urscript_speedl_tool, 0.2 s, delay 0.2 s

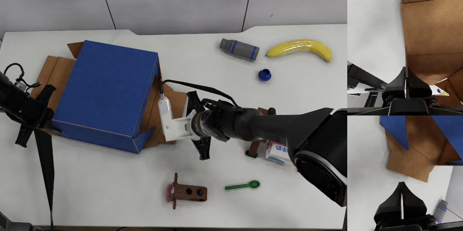R -3 802 312, -29 91 30, -17 -36 92, 0. L -344 782 309, 37 92 -14, 29 3 96, 2. Camera 851, -5 92 40, 100 5 0

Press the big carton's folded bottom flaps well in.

speedl(in_tool([0.033, 0.022, 0.005, -0.15, 0.27, -0.11]), a=5) # right
rq_move(255) # right
speedl(in_tool([0.006, -0.001, -0.002, -0.01, -0.06, 0.02]), a=5) # left
rq_move(255) # left
